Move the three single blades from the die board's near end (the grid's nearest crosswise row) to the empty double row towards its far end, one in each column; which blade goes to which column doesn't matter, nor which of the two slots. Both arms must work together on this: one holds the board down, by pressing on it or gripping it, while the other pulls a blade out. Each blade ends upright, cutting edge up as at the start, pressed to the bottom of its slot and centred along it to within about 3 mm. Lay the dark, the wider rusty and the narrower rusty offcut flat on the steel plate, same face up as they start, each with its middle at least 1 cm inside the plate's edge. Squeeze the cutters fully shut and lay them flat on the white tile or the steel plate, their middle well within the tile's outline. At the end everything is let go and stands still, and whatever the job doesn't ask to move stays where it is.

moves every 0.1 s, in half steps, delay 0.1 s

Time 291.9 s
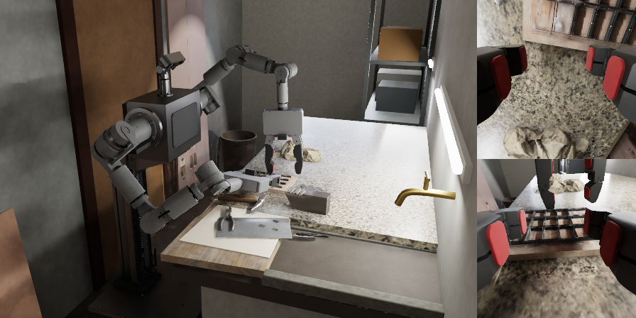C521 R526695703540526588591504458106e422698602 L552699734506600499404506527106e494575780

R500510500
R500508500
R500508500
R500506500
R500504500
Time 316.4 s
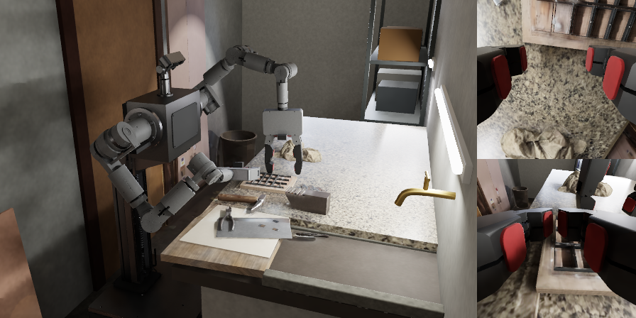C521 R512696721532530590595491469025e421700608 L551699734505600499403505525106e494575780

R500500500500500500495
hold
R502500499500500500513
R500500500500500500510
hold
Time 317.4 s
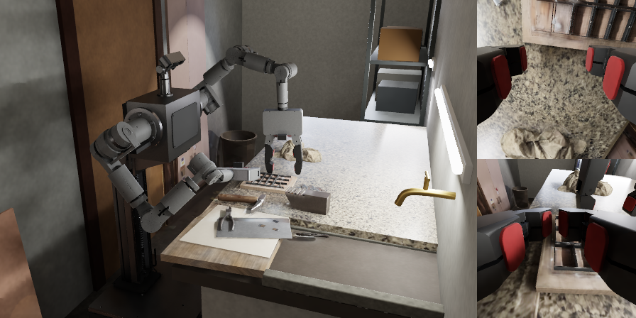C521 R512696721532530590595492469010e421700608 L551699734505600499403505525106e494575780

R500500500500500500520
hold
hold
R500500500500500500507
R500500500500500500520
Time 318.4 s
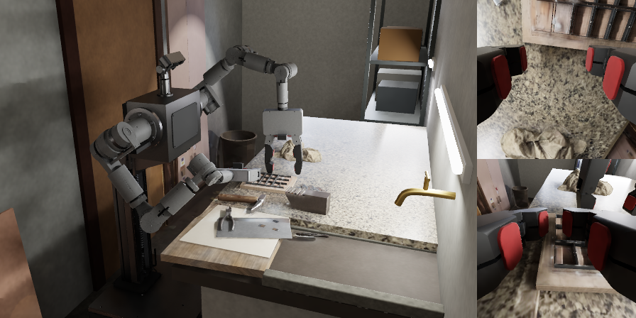C521 R512697721532530590595491469028e420701608 L551699734505600499403505525106e494575780

R506500517500500500477
R503500516
R503500516
R507500513
R505500513
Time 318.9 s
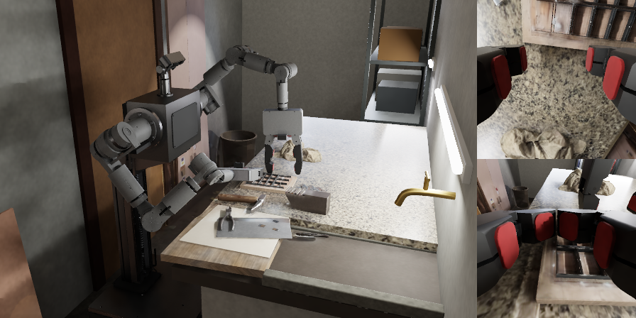C521 R512698724532530590595492469001e421700610 L551699734505600499403505525106e494575780

R503500509
R501494504
R500488500
R500472500
R500456500e524484483
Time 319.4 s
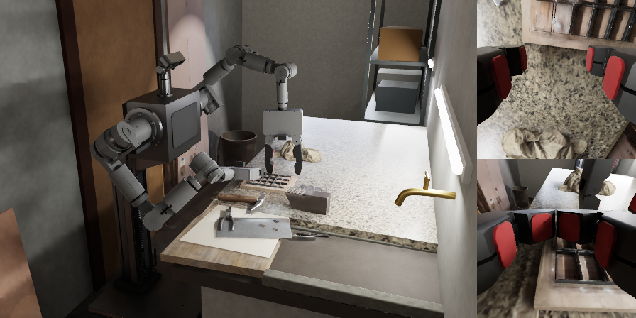C521 R513696726532531589595492469001e423700611 L551699734505600499404505526106e494575780

R500470500e516488484
R502492499
hold
hold
hold
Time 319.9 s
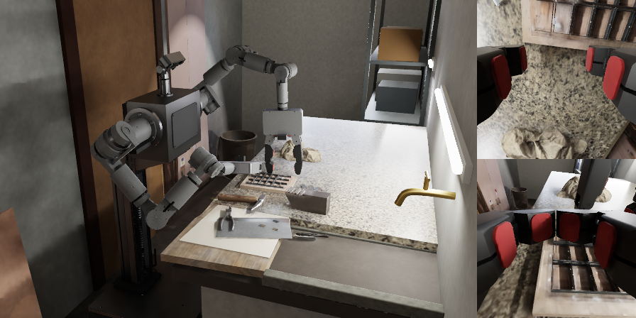C521 R514691726533530590594491468001e426698609 L551699734505600499404505526106e494575780

hold
R511500496498500501499
R523500492497500503499
R525500493497500503499
R527496493497500503499
R526498491495500504499
R528498490495500504499
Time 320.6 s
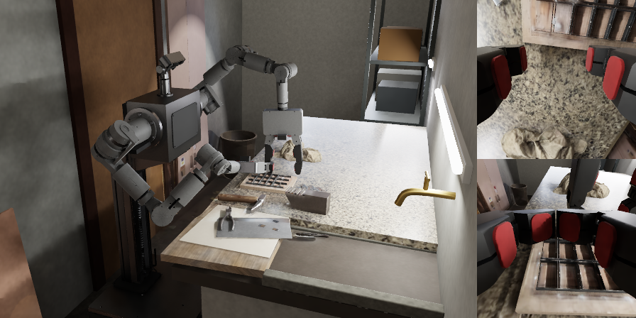C521 R519692724532534589595493469001e431694608 L551699734505600499404505526106e494575780

R527500493495500504499
R525498493497500503499
R526498491497500503499e526470484
R526498491495500504499e528468484
R527498493495500504499
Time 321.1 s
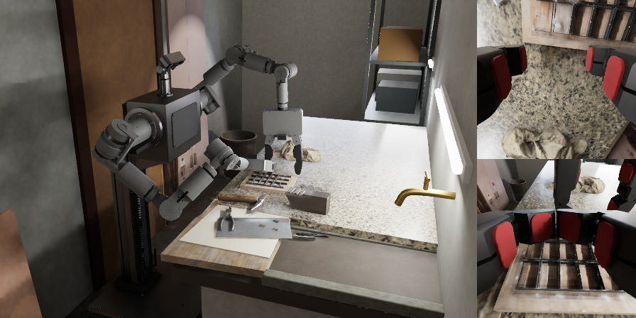C521 R526692722531538587595495469001e439687607 L551699734505600499404505526106e494575780

R528498490497500503499
R526498491497500503499
R527498493495500504499
R527498493495500504499
R527498493497500503499
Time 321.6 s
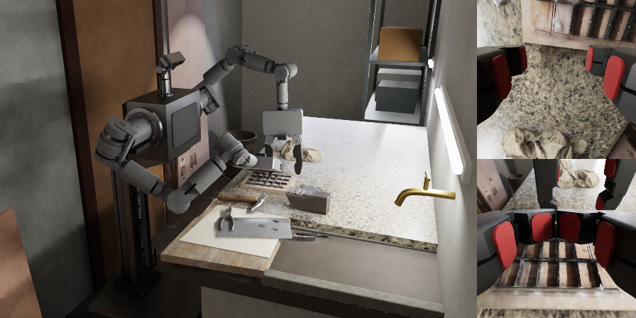C521 R534692719529543585595498469001e446679606 L551699734505600499404505526106e494575780

R525500493497500503499
R523502492
R523502492498500501499
R520502495
R518500496499500503499
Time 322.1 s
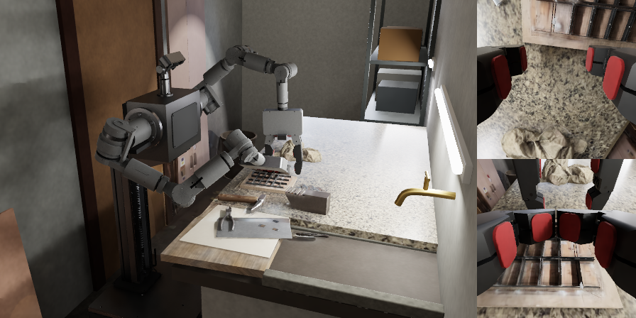C521 R540693717528546584595499469001e450673607 L551699734505600499404505526106e494575780

R516500497e512478498
R513500495498500501499
R513502495
R513500495
R508500497
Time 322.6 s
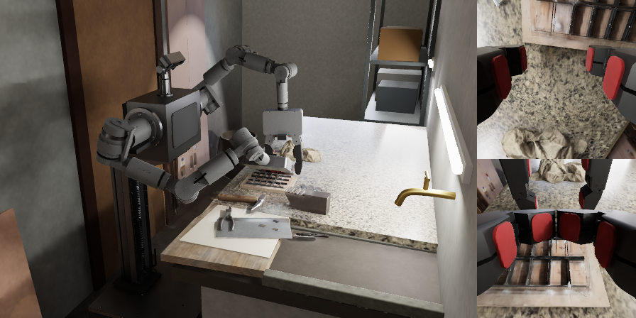C521 R544693716528547584595500468001e453669607 L551699734505600499404505526106e494575780

R506502500
R508504499
R508504497
R508502497
R506502498
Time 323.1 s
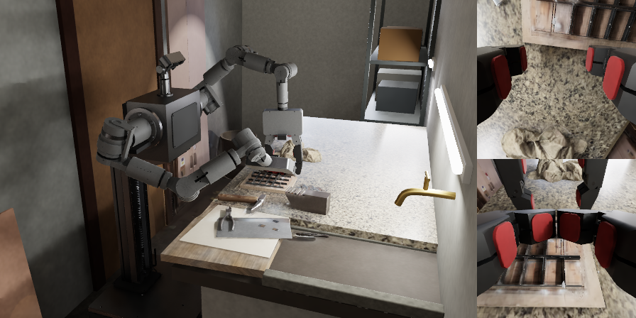C521 R546694715528547584595500469001e454667608 L551699734505600499404505526106e494575780

R506502500
R504502501
R504502499
R504504499
R502504499
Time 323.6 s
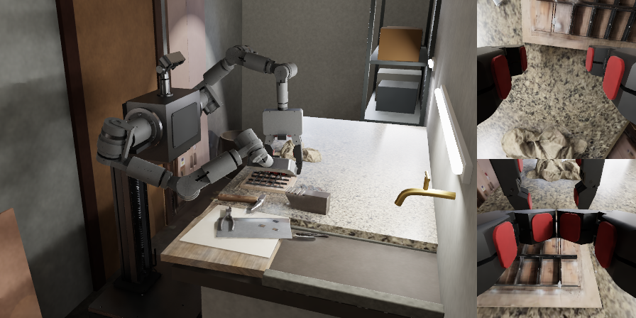C521 R547695715528547584595500469001e454667609 L551699734505600499404505526106e494575780

R500504500
R500504500
R502506499
R502506499
R500506500
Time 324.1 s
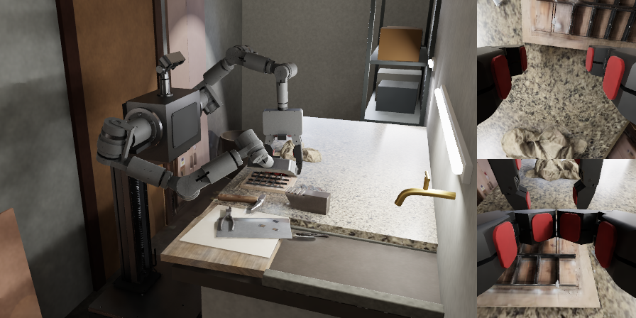C521 R547695715528547584595499469001e454667609 L551699734505600499404505526106e494575780

R500504500
Re502492493
hold
hold
hold
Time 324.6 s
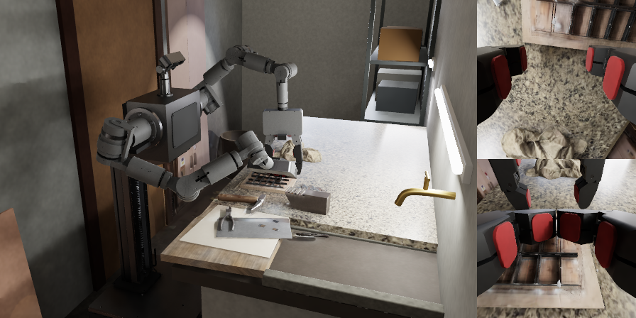C521 R547696715528547584595500469001e454667608 L551699734505600499404505526106e494575780

hold
hold
R501502502
R501502504
R502500506
R502500506
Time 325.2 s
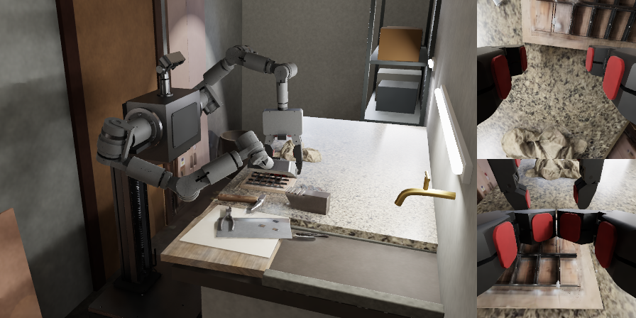C521 R547696715528547584595500469001e454667608 L551699734505600499404505526106e494575780

R500500500
R500500500
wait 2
R499502498502500499499
R499502496506500498499
R499502498506500498499
R499502498508500497499
